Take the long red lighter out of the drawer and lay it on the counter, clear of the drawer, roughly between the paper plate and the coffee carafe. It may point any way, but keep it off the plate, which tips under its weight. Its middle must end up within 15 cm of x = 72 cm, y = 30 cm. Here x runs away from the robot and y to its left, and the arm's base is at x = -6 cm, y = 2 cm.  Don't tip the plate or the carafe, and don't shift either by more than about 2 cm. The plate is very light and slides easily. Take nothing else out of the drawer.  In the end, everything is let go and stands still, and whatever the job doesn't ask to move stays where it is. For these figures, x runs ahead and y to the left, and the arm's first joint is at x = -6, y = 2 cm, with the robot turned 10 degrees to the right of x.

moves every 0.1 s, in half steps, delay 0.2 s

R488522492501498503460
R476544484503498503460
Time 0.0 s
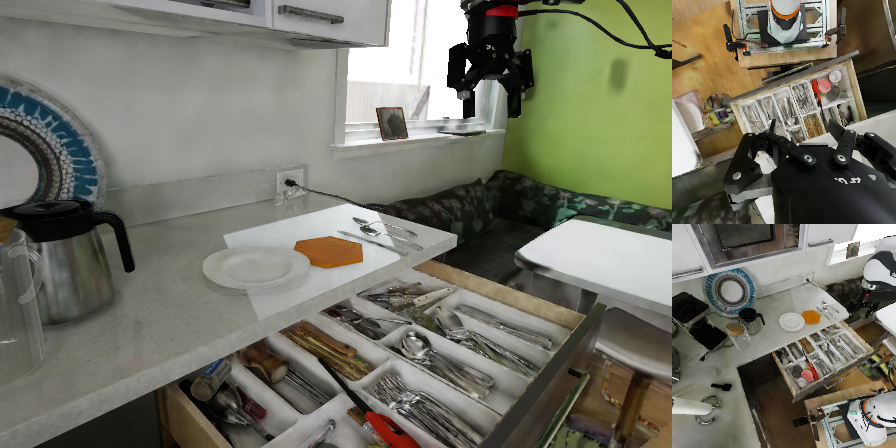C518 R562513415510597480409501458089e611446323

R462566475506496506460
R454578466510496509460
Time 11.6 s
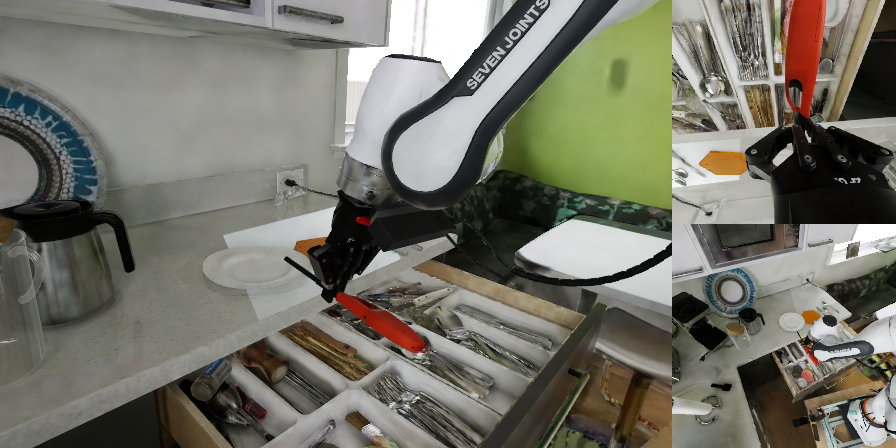C518 R500577395477596513428492431016e596448337

R411520541499490496490
R405520539497488495490
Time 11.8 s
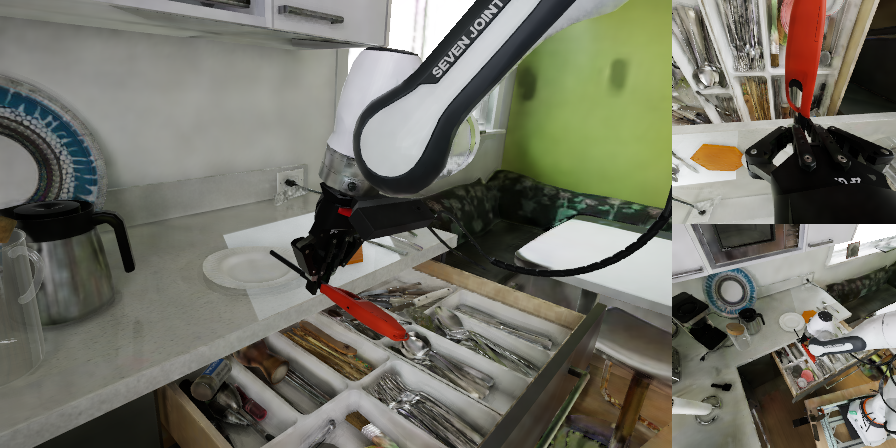C518 R493575398477597512429492430016e590450337

R396518542497486495490
R410518536497488495490
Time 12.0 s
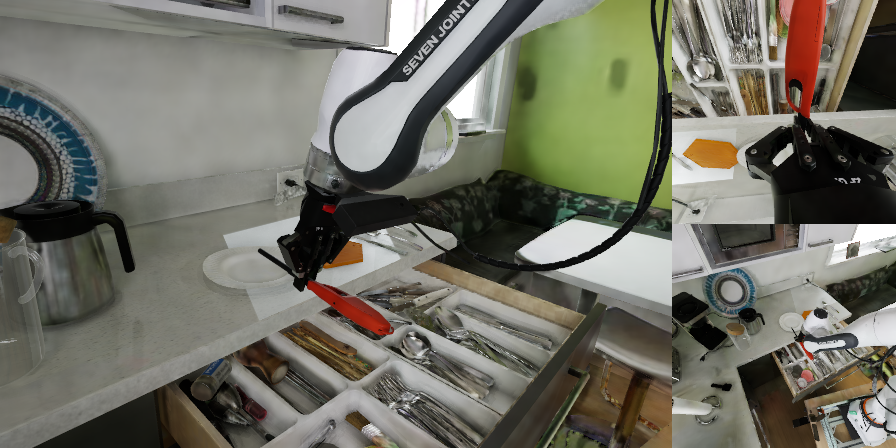C518 R490576399478597512430492429016e586451338

R407520541497488495490
R404524543497486495490
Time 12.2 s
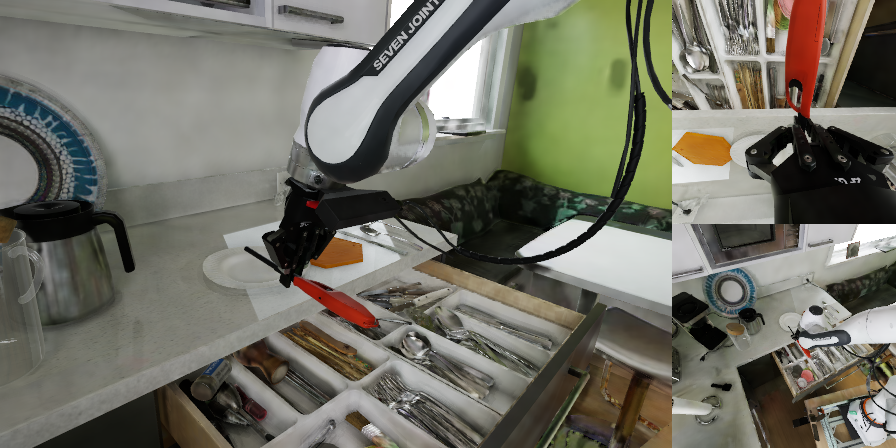C518 R482575402479597511433493426016e581453339

R394522548497486497490
R409524540497488497490
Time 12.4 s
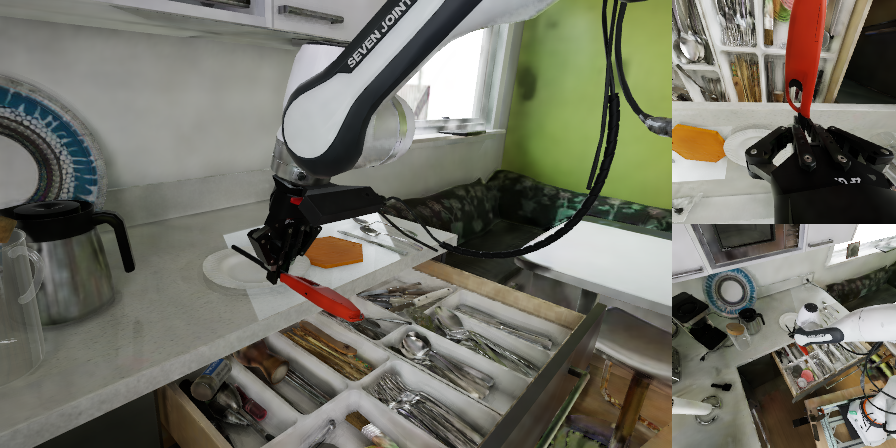C518 R478575403479597510434494425016e577455340

R407528541494488498490
R402530542494486498490
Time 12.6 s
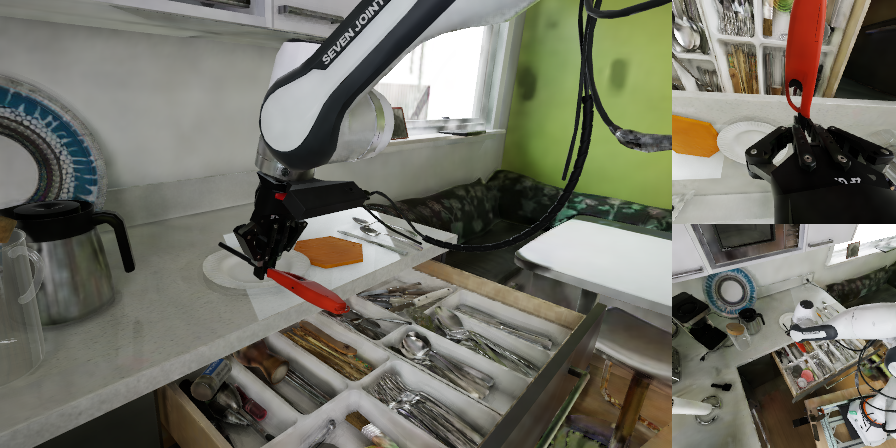C518 R471574406480598509436494423016e572458341

R391530545494484498490
R406530537494486498490
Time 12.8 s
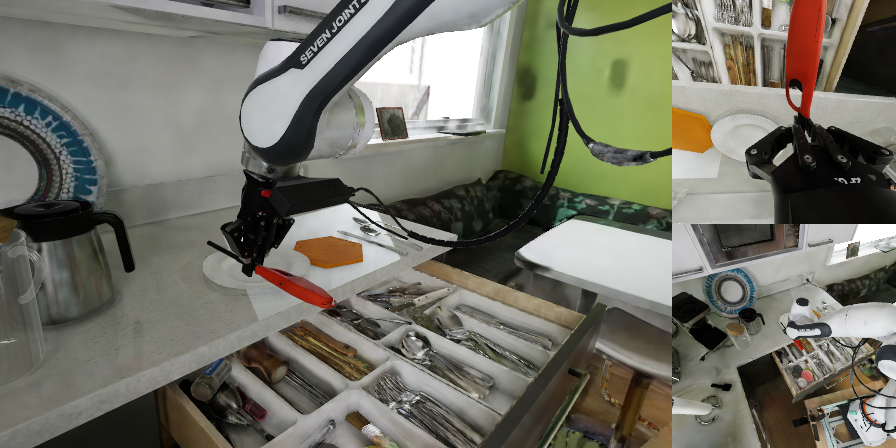C518 R467574408481598508438495422016e568461343

R402536537494488498490
R397540538494488498490
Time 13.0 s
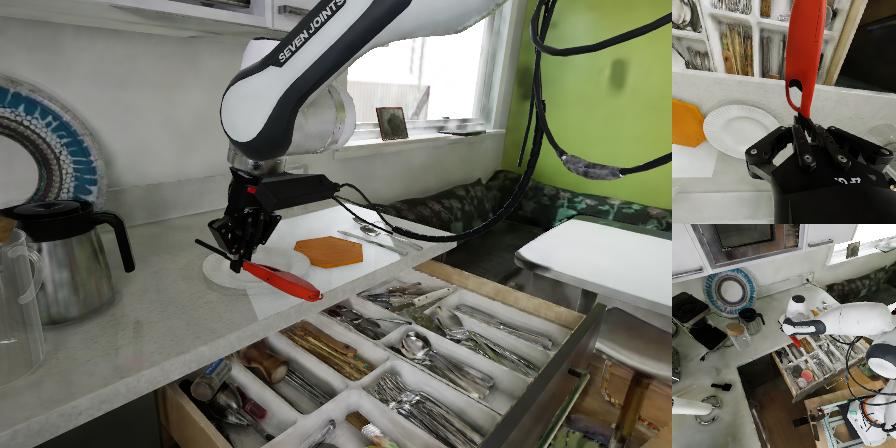C518 R462574410481598508440495420016e565463344

R388540541494486500490
R404540536494488500490
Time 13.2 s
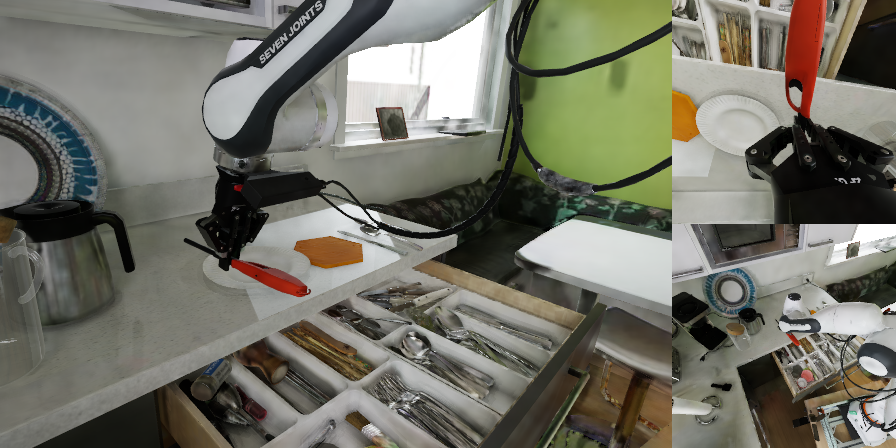C518 R457574413483598507441495419016e560467346

R402546537494488500490
R399554539494488500490
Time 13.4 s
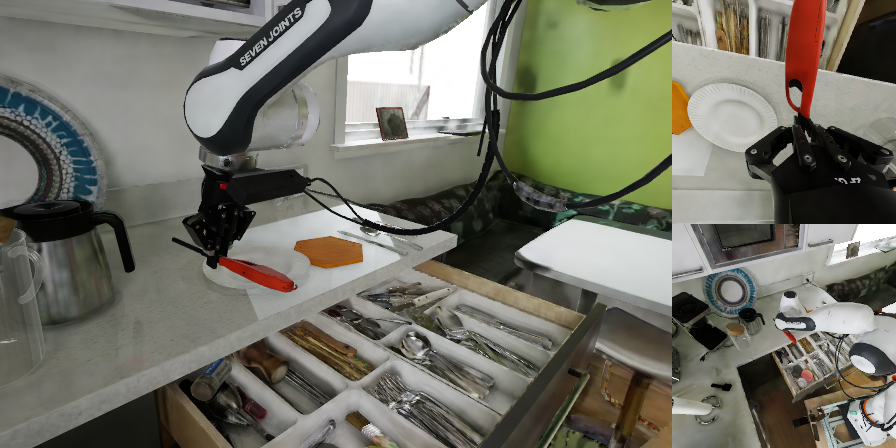C518 R451575415483598507443496418016e556471348

R395554538493488502490
R397566538492490504490
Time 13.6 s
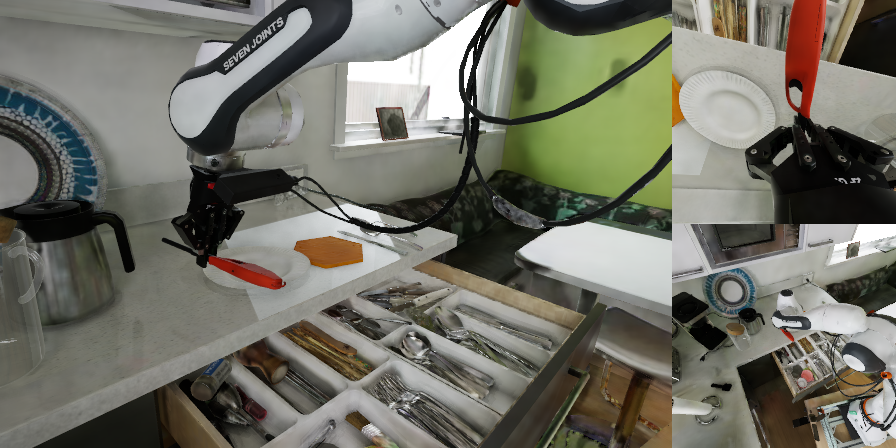C518 R445576418485599506445497417016e552478350

R407572535492492504490
R419574530492494504490
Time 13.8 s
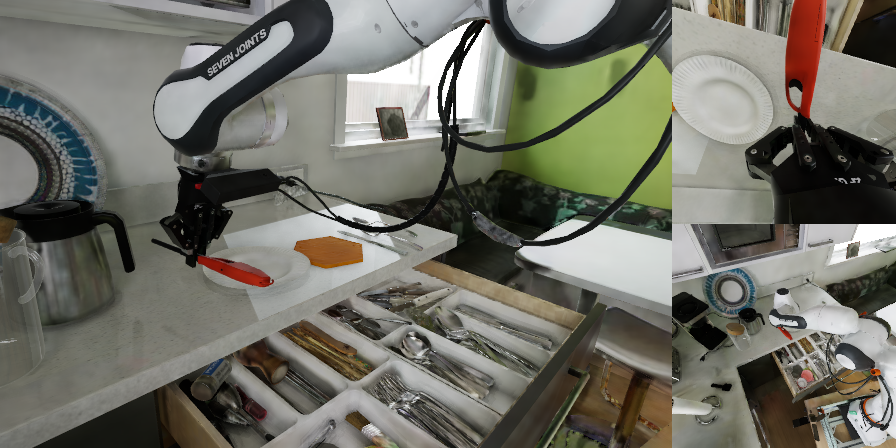C518 R441577419485599506446497416016e549482352

R436566521492496504490
R447562514494496506490
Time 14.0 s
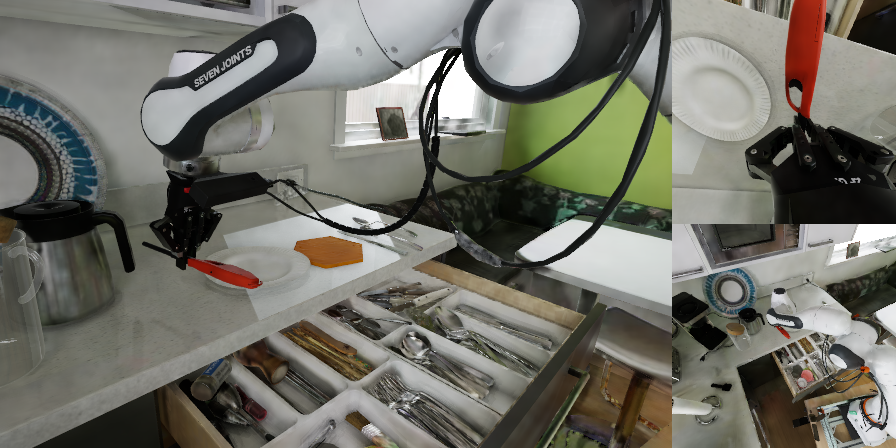C518 R436580421485599505447497415016e545489355

R457560509494498506490
R465556505492498506490
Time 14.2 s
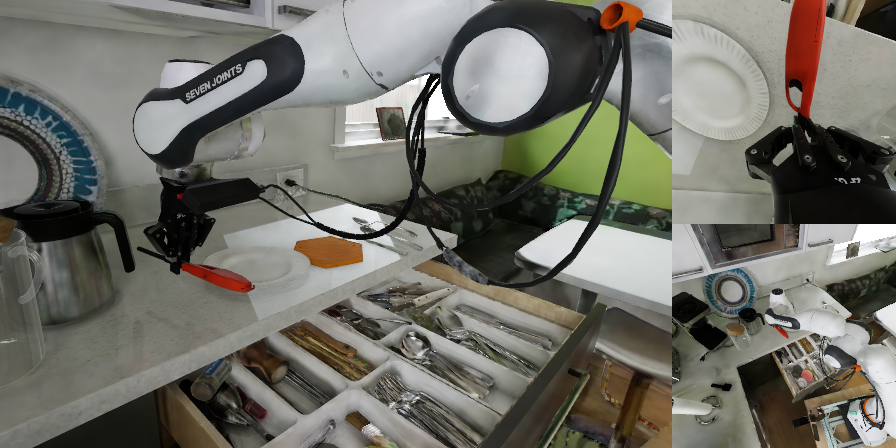C518 R432583423486599506447497415016e543496357

R469554505492498506490
R473552504492498506490
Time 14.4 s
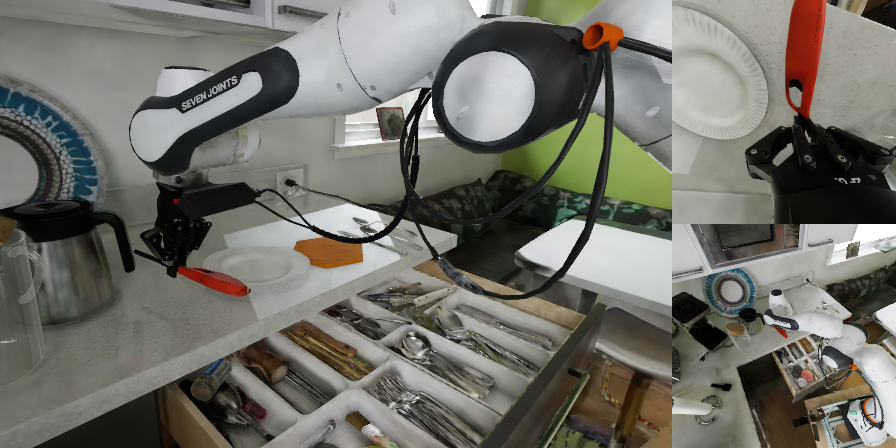C518 R431585424485599506448497415016e542498358

R476552503492500506490
R479552500492500506490
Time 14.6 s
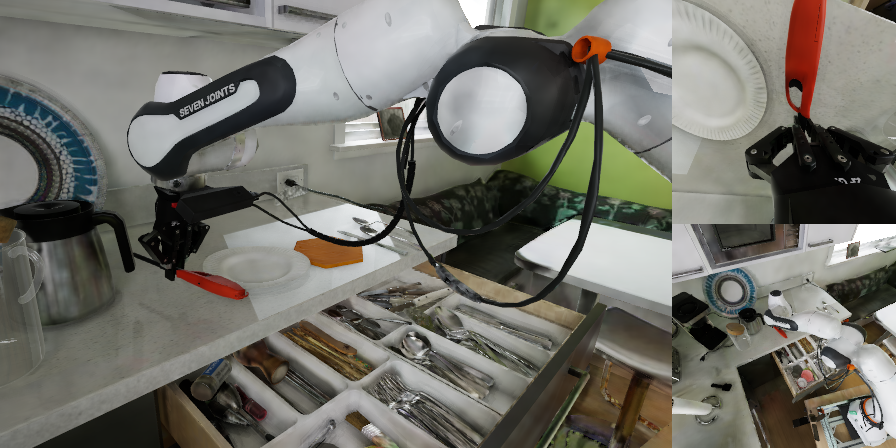C518 R430586424485599506448497415016e541501358

R482552498492500506490
R482546496492500506490
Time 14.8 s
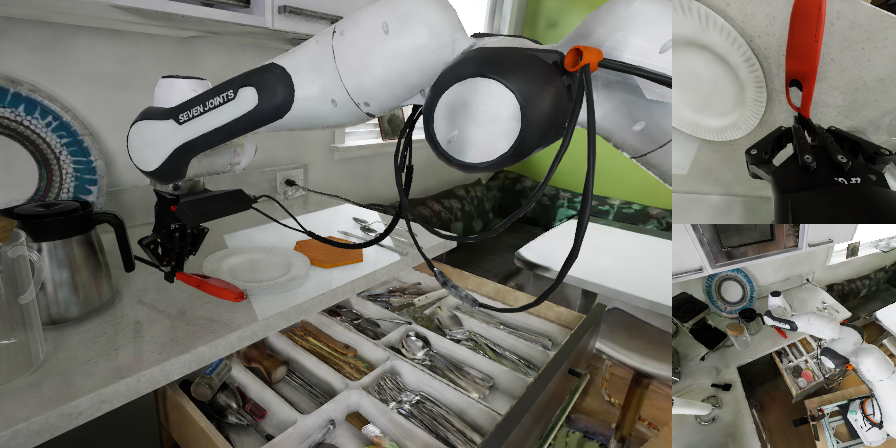C518 R430588425485599506448497415016e541503359

R484540497492500506490
R484536497492500506490
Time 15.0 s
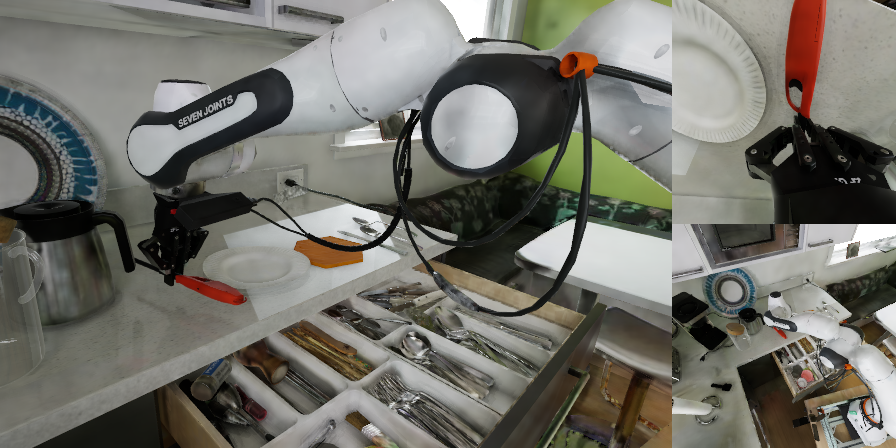C518 R430590425486599506448497415016e540504359

R484534497492500506490
R484532497492500506490
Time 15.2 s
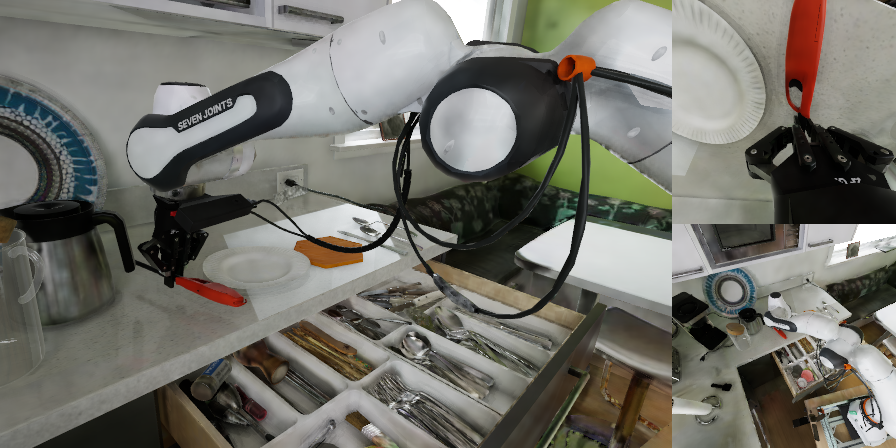C518 R429590425486599506448497415016e540504359

R484534497492500506490
R487530500494500504490
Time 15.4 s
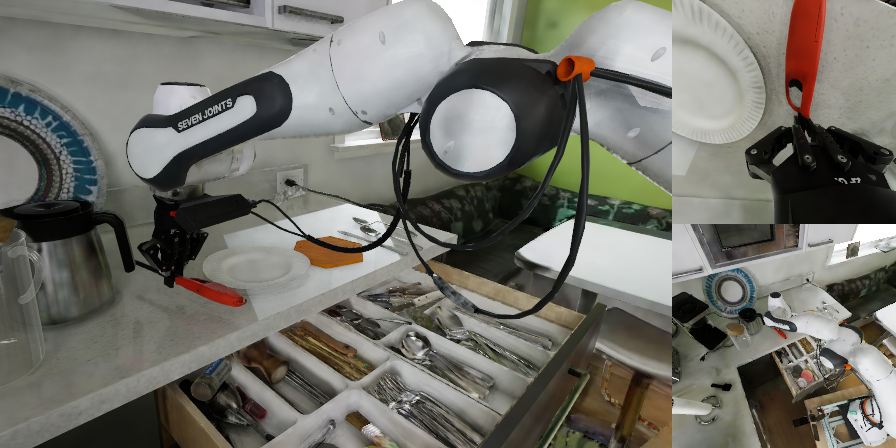C518 R429590425485599505448497415016e540505359

R491522501
R493510502
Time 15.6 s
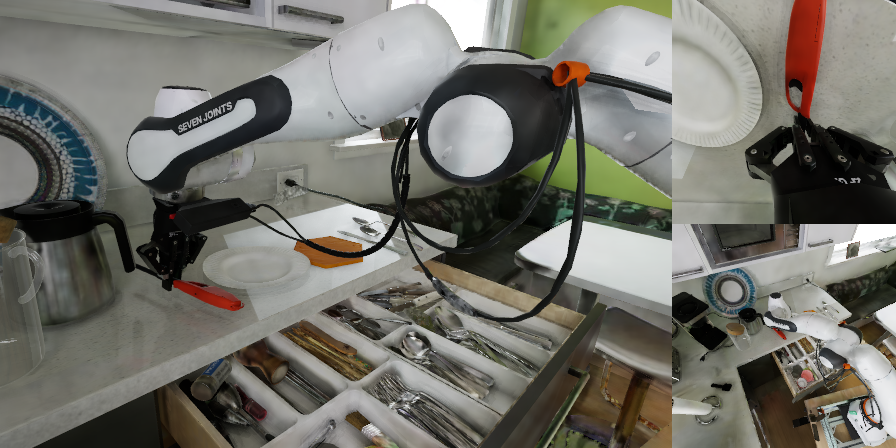C518 R428593424484599503447494415016e540507360

R494500500
R496494499
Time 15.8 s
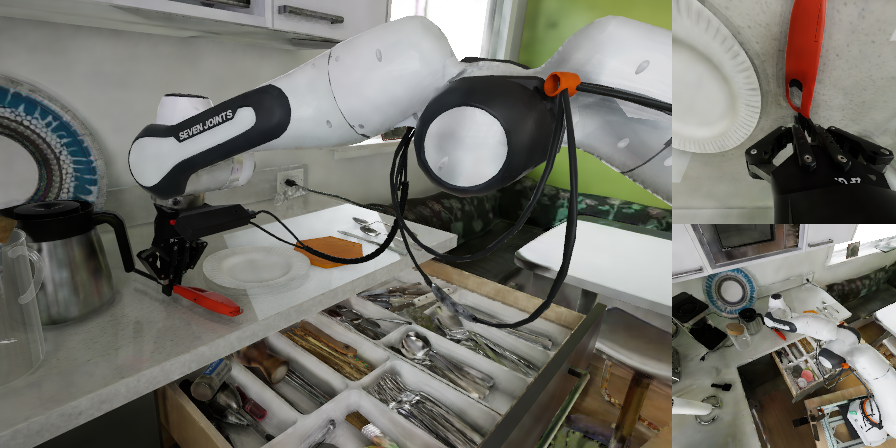C518 R428594425484599502447494415016e540508361

R499494497
R503496499
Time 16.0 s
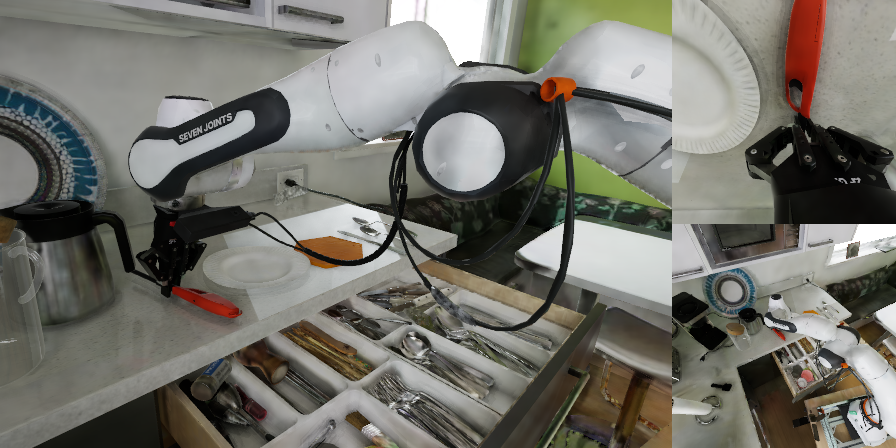C518 R427594425483599502448493415016e540509361

R504498499
R504500499
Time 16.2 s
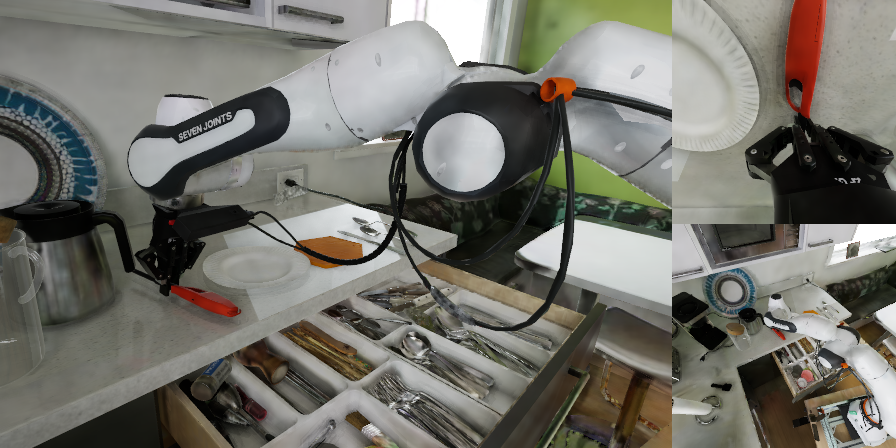C518 R427594425483599502448493415016e540509361

R504500499
R504500499
R504500499
R504500499
R504500499500500500518
R504498499500500500518
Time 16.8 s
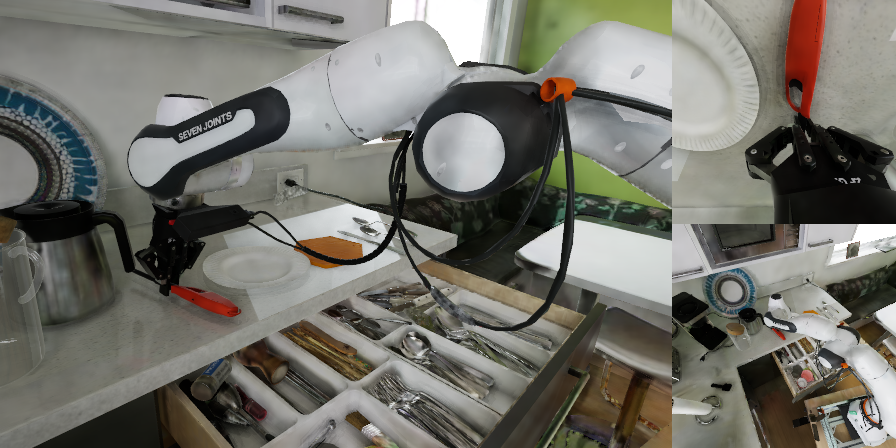C518 R427594425483599502448493415016e540509361

R503498499500500500518
R503496497498500499510
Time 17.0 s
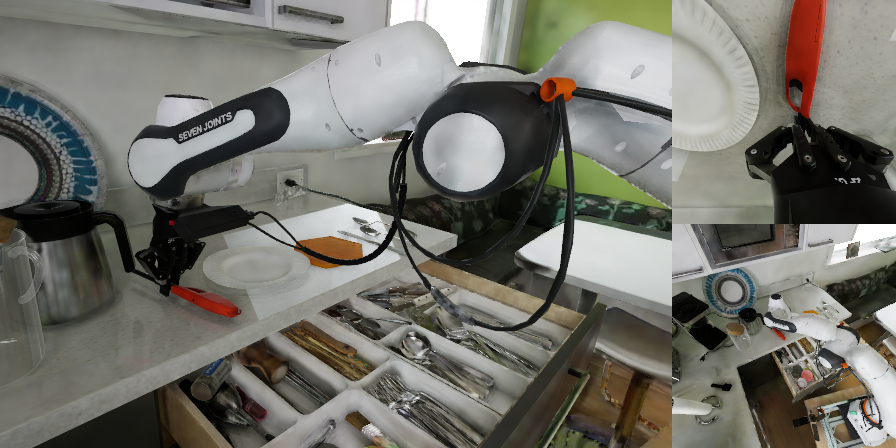C518 R427594425483598503448493415024e540509361

R503496497
R503498497
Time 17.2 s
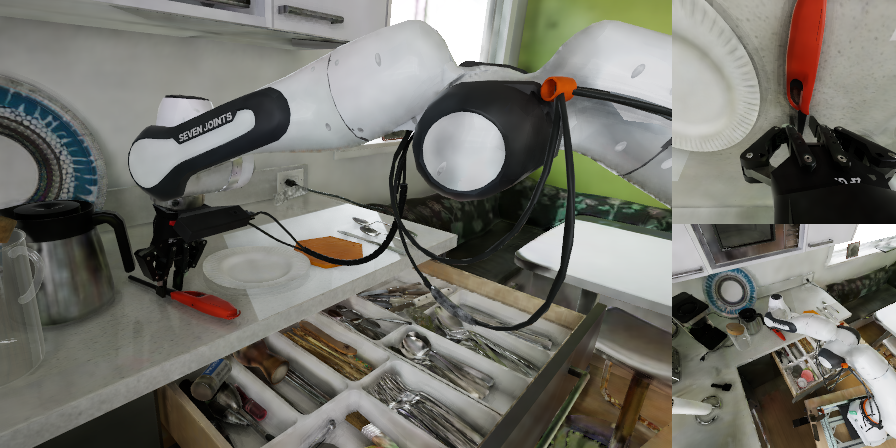C518 R427594425483598503448493415033e540509361

hold
hold
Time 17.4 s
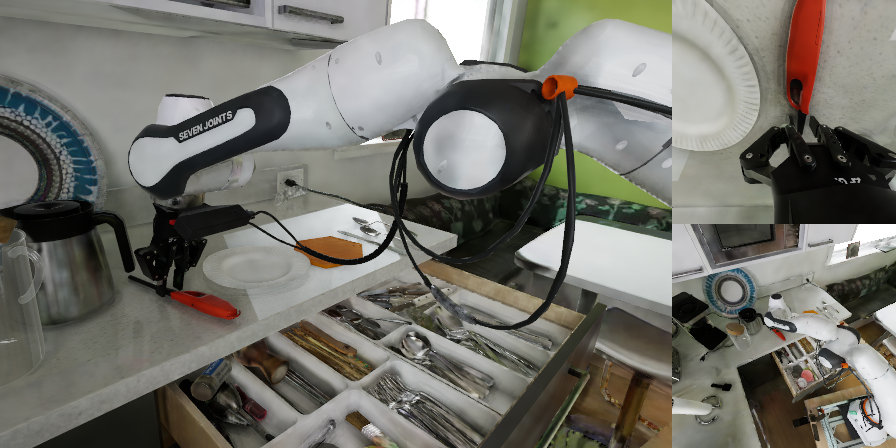C518 R427594425483598503448493415034e540509361

hold
hold
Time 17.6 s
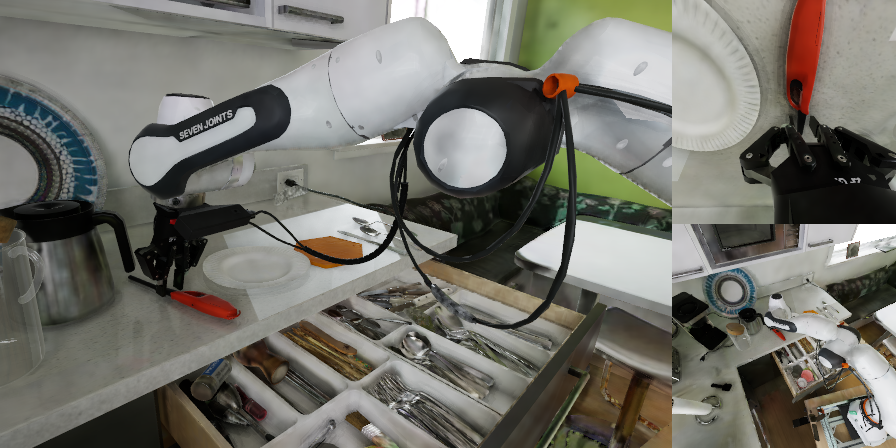C518 R427594425483598502448493415034e540508361

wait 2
R506478496
R510456495
R523420487
R537394478
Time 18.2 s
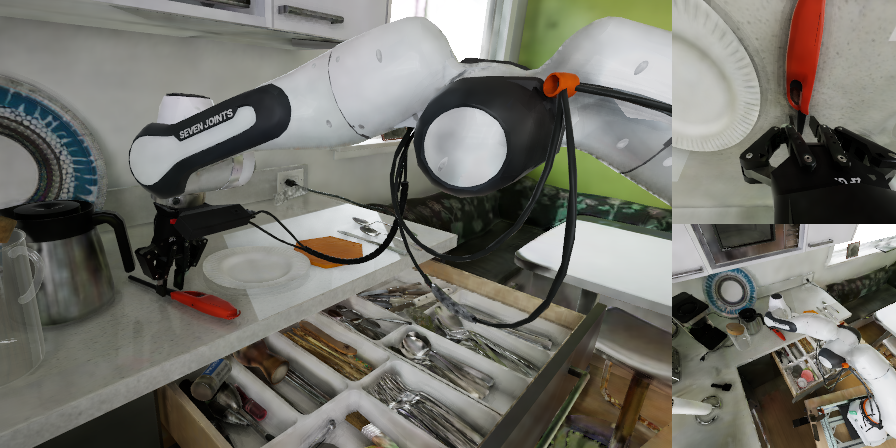C518 R427593425483598502448493415034e540507361

R555376467501500498515
R570370460501500496515
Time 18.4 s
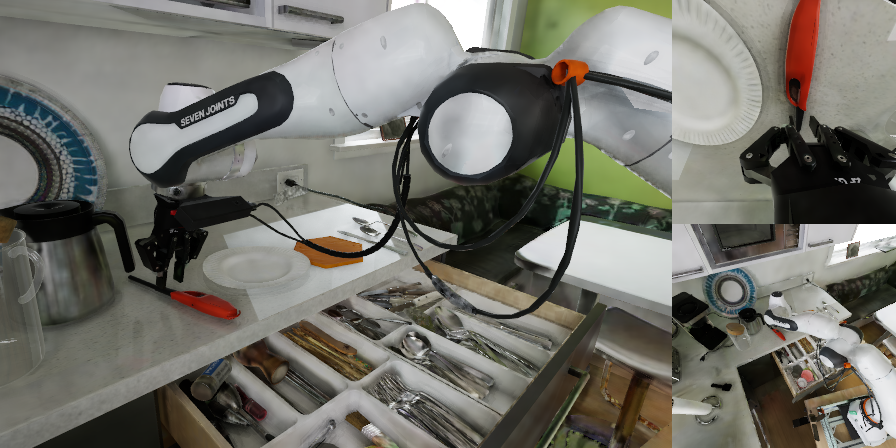C518 R428586424482598502448492415034e541502360

R578386460501500496522
R581404465502500494514
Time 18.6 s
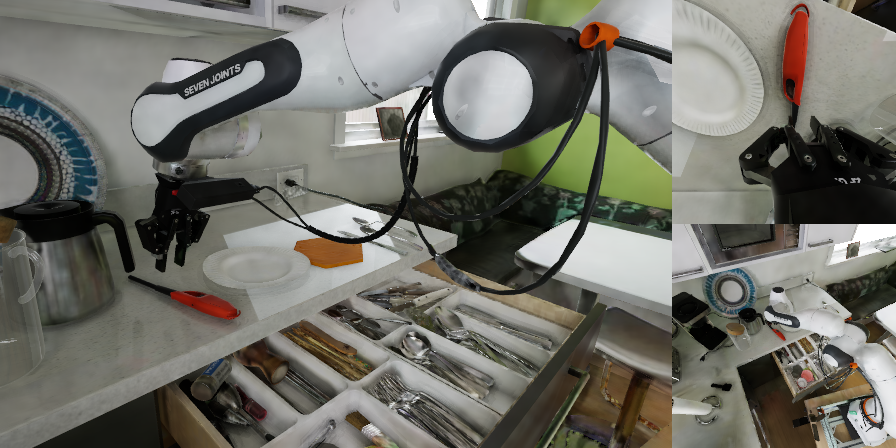C518 R430578423481598502448491415041e543496358

R564444477502500492510
R547476490504500493500
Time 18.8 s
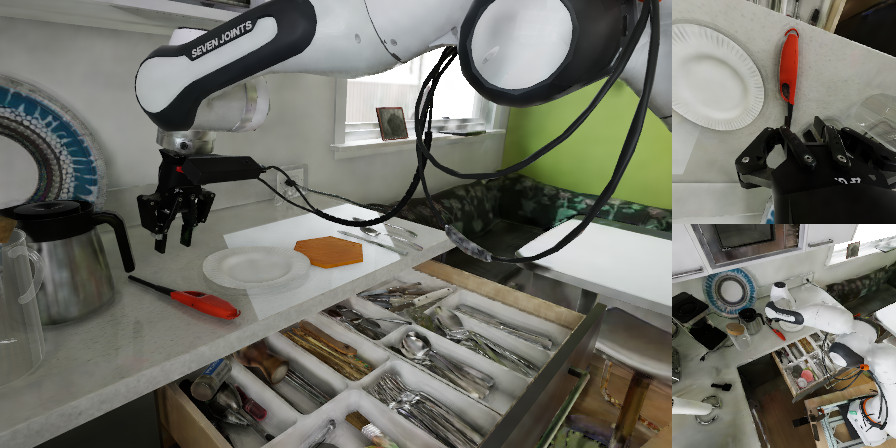C518 R435567419480598500449490415054e548485355

R530500499506500494500
R517510507506500496500
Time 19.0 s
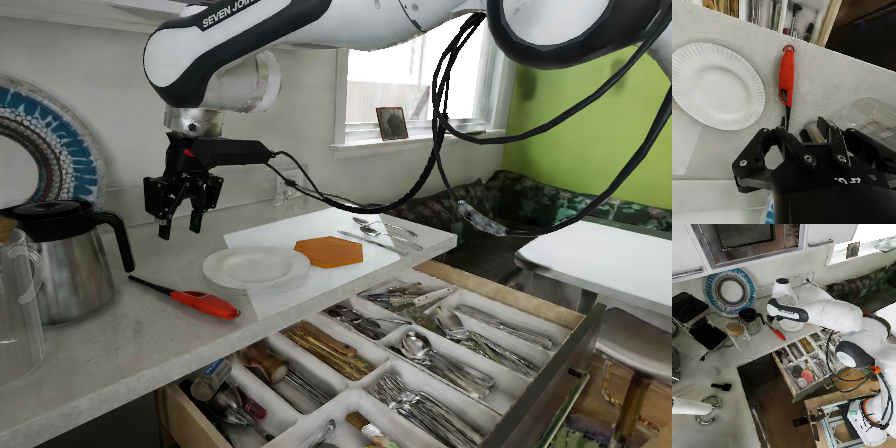C518 R438563417481598500449490415059e551480354

R509508511508500496500
R503504516509500499500
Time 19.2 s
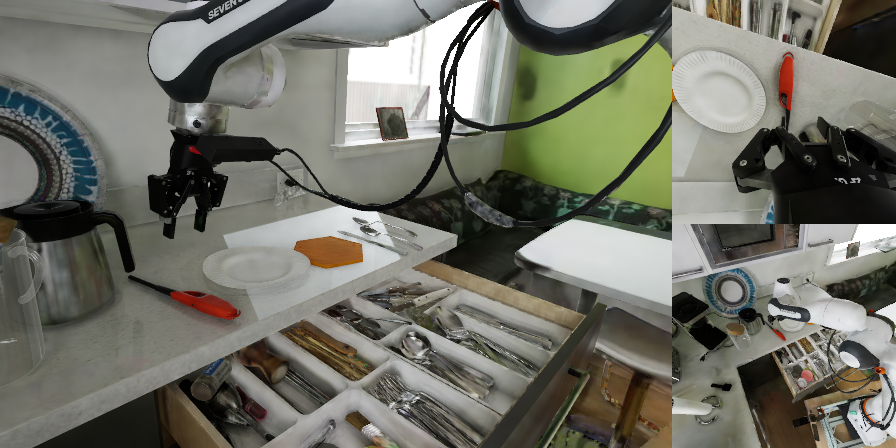C518 R440563416482598499449490415059e552478353

R499498515508500501500
R497498510
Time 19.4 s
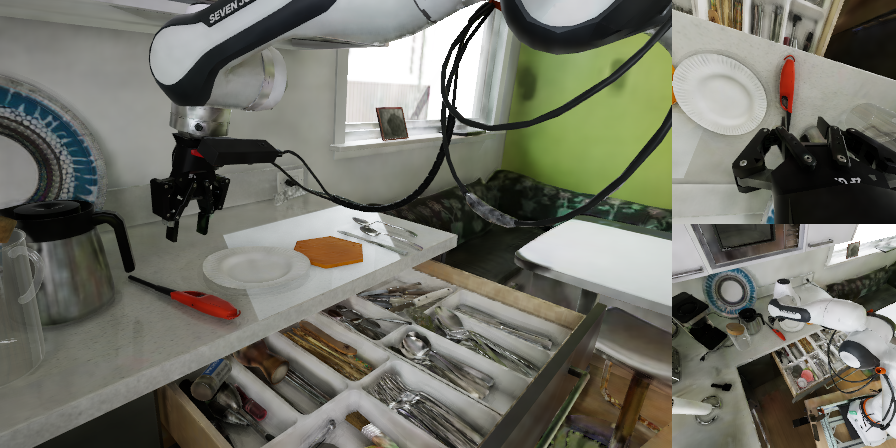C518 R441564416483599500449491415059e552478353

R496498505
hold
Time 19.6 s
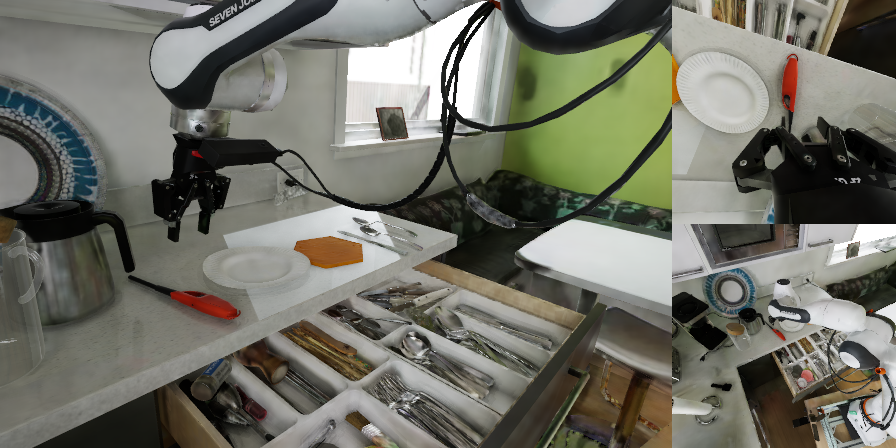C518 R441564417483599501449492414059e552478352

hold
hold
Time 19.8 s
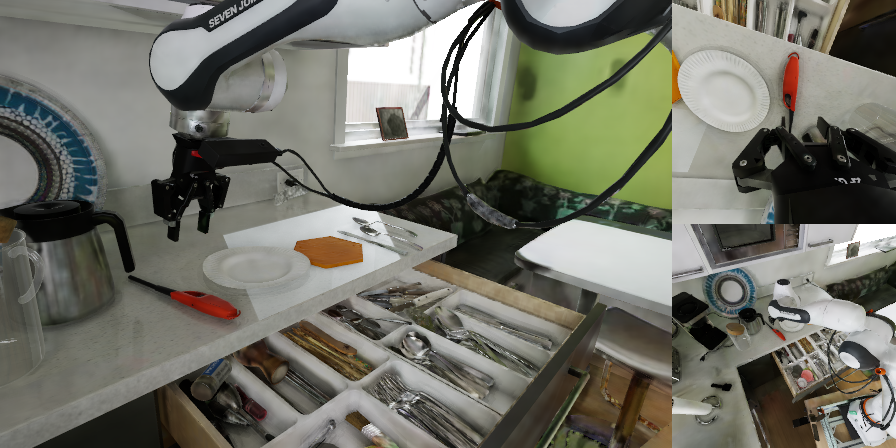C518 R440564418483598502449493414059e552478352

hold
hold
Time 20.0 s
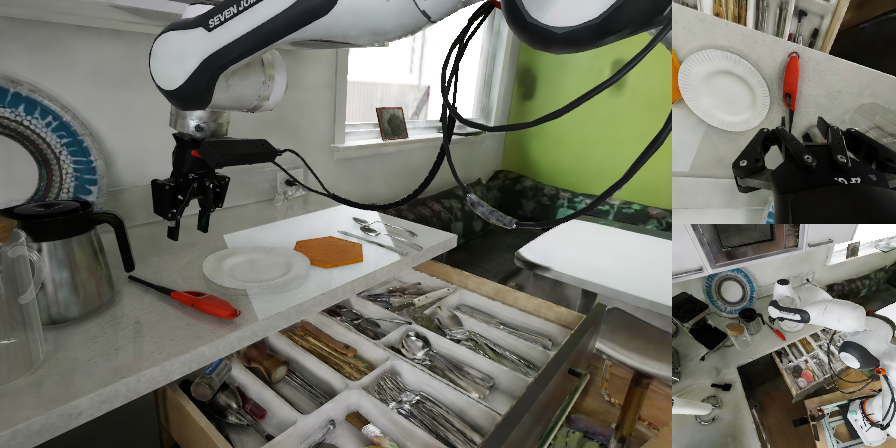C518 R440564418483598502449493414059e552478352

hold
hold
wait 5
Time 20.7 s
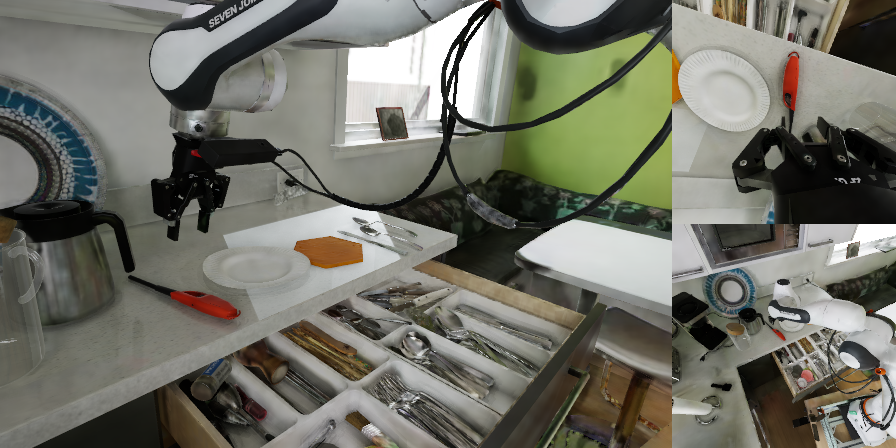C518 R440564418483598502449493414059e552478352

hold
hold
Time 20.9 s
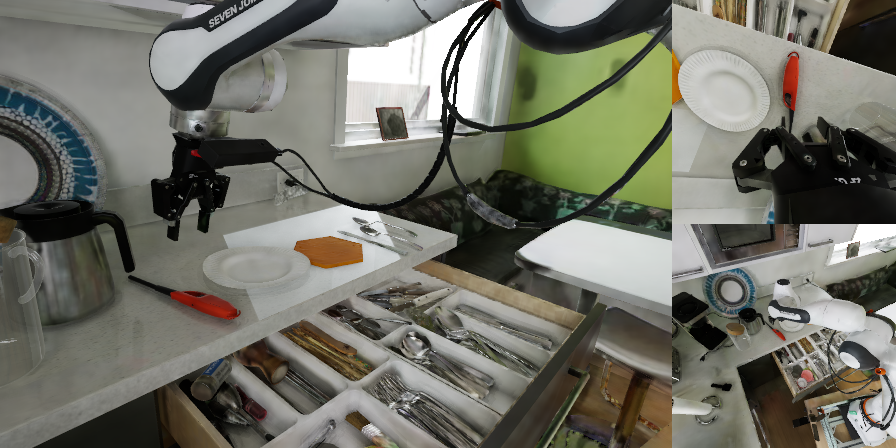C518 R440564418483598502449493414059e552478352

hold
hold
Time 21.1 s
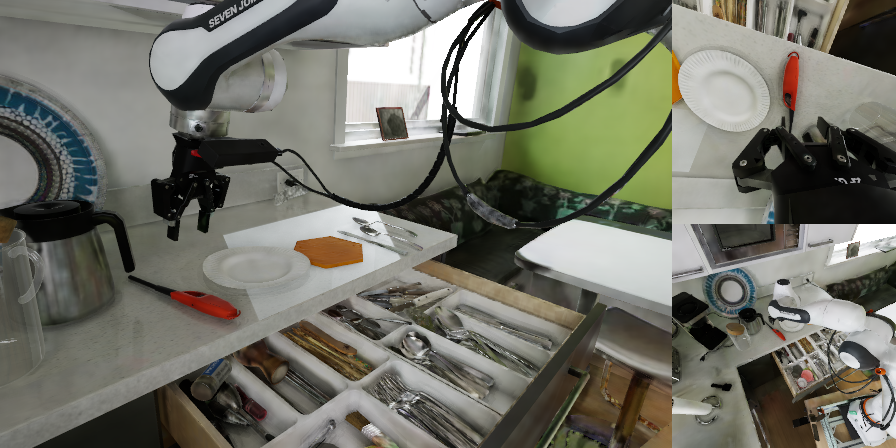C518 R440564418483598502449493414059e552478352

done
